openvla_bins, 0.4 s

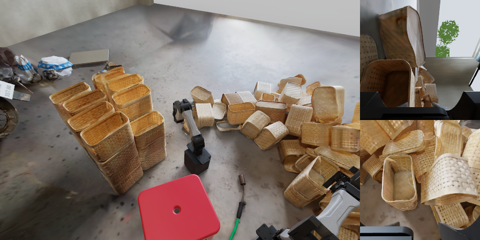R 760 357 847, 61 19 77, 55 59 -59, 74. L 119 -112 1633, 71 -49 51, 3 -70 -72, 46. Camera 1273, 0 -70 -72

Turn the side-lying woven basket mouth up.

128 128 128 128 128 128 255 129 133 133 128 128 128 158
